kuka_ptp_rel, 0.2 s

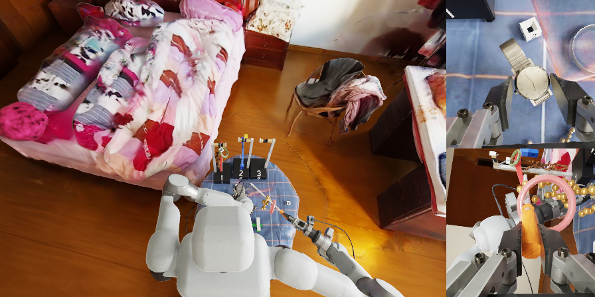R joints 51 -22 -137 94 108 -22 -72, 265 -305 229, 57 82 4, 12 -3 -99, 17. L joints -6 -85 81 -93 -126 -19 -78, 439 -74 47, 50 6 -86, 9 -100 -2, 37. Camera -100 -13 1442, 53 2 -84, 2 -100 -1

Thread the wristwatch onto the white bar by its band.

R: GRIP(0.0)
L: PTP_REL {A1 -2.14, A2 1.99, A3 2.92, A4 -5.94, A5 5.39, A6 -0.95, A7 0.67}
L: GRIP(26.5)
